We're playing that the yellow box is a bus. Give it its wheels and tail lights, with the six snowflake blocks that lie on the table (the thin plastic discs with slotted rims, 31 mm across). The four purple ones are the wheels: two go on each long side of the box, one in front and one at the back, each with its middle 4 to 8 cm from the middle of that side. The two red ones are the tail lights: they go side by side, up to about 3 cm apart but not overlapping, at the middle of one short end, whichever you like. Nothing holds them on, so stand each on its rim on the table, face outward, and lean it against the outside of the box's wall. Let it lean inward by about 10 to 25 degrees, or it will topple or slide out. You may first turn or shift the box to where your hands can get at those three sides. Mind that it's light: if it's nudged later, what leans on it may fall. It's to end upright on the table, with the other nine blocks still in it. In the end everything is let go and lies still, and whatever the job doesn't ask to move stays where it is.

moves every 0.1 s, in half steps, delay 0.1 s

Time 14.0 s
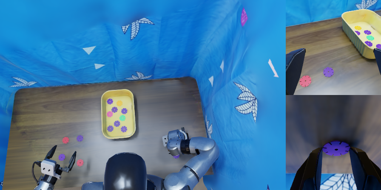C571 R552770284541591507487498599030e559701265 L420727269529527592596498470082e440735206

R430436505478492545500
R383442517472490568500
R356456522472490580500
R347468530473496588500
R347470540478502591500
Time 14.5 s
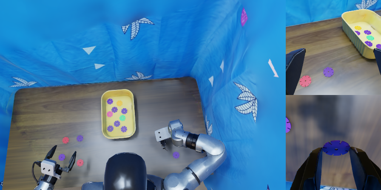C571 R534760287504600494481506598030e561694263 L420727269529527592596498470082e440735206

R350476545484508592500
R355476551488514594500
R370484556498520590500e474578503
R385490559503524587500e469586495
R417496556508524566500
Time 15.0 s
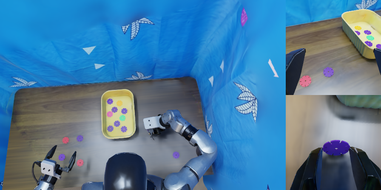C571 R506760293448584484483508598030e557704265 L420727269529527592596498470082e440735206

R441496547509518549500
R469496532507512529500
R481496518504508520500
R490492512504504511500
R491488508501502508500
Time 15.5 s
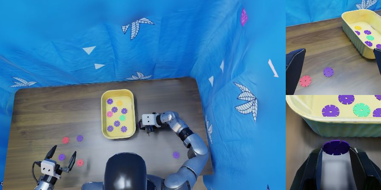C571 R494763299423563494493501600030e552716264 L420727269529527592596498470082e440735206

R491486506501500506500
R493486505
R493486505
R493486505
R493488505
R494490503
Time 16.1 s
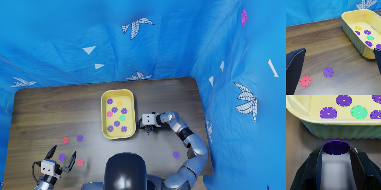C571 R494763300421561495494500600030e552716264 L420727269529527592596498470082e440735206

R498494500
hold
hold
hold
hold
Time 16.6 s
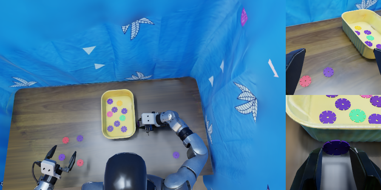C571 R493762300420560495494500600030e551716264 L420727269529527592596498470082e440735206

R500508500
R498514500
R496524499
R497532496
R497536496
R495534495
R493528495
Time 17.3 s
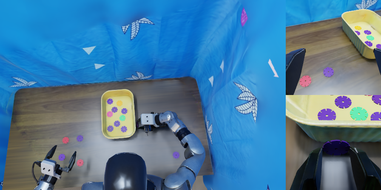C571 R491765300420559495494500600030e549718264 L420727269529527592596498470082e440735206

R493522495
R493516495
R495512495
R497510496
R499508496
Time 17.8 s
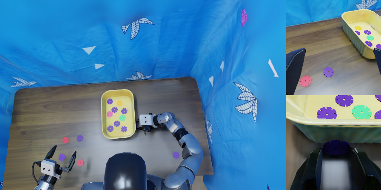C571 R490767300420559495494500600030e547719264 L420727269529527592596498470082e440735206

R499508496
R501508496
R501508496
R500506498
R500504498
hold
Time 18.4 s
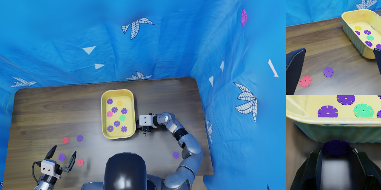C571 R490768300420560495494500600030e547720264 L420727269529527592596498470082e440735206

hold
hold
R500502500500500502514
R500502500500500502508
hold
hold
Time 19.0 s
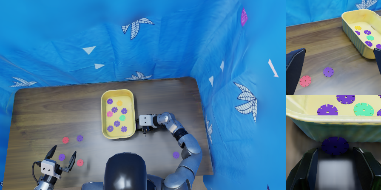C571 R490769300420560495494500600039e547720264 L420727269529527592596498470082e440735206

R508496499
R514492499
R532482498501508506500
R544470496502516514500
R538460475510536531500
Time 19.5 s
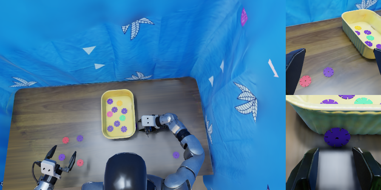C571 R493768299421561496495500600038e549719263 L420727269529527592596498470082e440735206

R526452463518554543500
R513446449522566553500
R508440452524572557500
R514442455522574555500
R524446455519576551500
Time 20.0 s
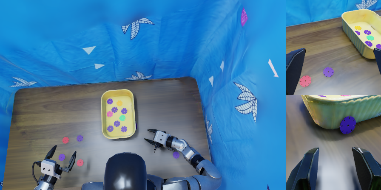C571 R502763288415533540542498591038e563721237 L420727269529527592596498470082e440735206

R534452451510576547500e475518372
R543460447504576544500e461512373
R560470451490578534500
R570478451478576526500
R581494451461570511505
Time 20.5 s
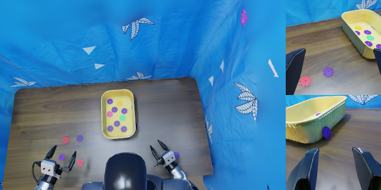C571 R513757277448512585585517550038e559721211 L420727269529527592596498470082e440735206

R585500454449566499505
R586516460442556482500
R581524465440550472500
R564530470450536468500
R550534471456528469500e501486494
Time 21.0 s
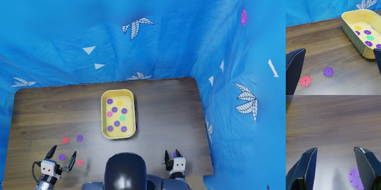C571 R533759269493546589599515500042e561709201 L420727269529527592596498470082e440735206

R530534474467516477500e495502493
R516532477477510484500
R505522481486504492500
R499512484491504497500
R497510482492502499500
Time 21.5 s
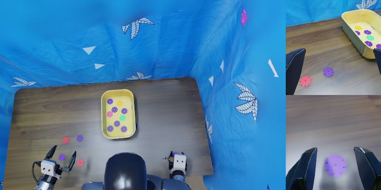C571 R539764267510559580599500488042e561709202 L420727269529527592596498470082e440735206

R495508483494500501500
R495506485494500503500
R493504485494500503500
R496504489
R497502492
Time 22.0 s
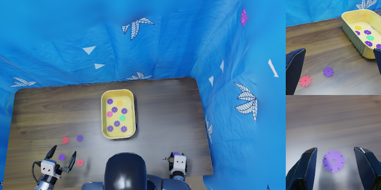C571 R539764266511560579599499487042e561709201 L420727269529527592596498470082e440735206

R497502494
hold
hold
hold
hold
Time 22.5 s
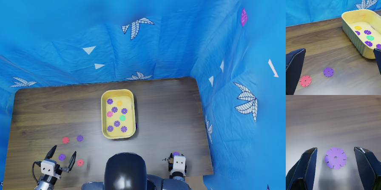C571 R539765265510562578599500488042e560709201 L420727269529527592596498470082e440735206

R502510500
R502518498
R501528496
R499532496
R500530498
R502526498
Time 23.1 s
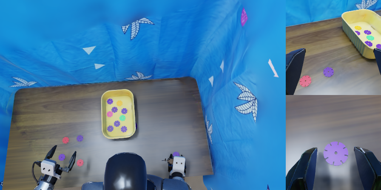C571 R539769264510562578599500487042e559711201 L420727269529527592596498470082e440735206

R502516500
R500510500
R500508500
R500508498
R500506498
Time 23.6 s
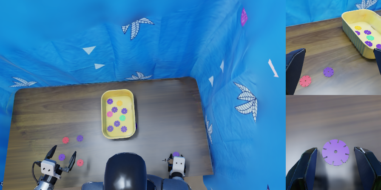C571 R539771265510561579599500487042e558713201 L420727269529527592596498470082e440735206

R499506496
R499506496
R499506496
R499506496
R499506496
R500506498498500498495
R499506496498500498495
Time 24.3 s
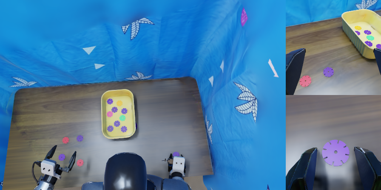C571 R539771265510560579599500487042e558713201 L420727269529527592596498470082e440735206

R499506496496500501492
R501506496496500501492
R501506496496500501492
R501504496498500500492
R499504496498498500492
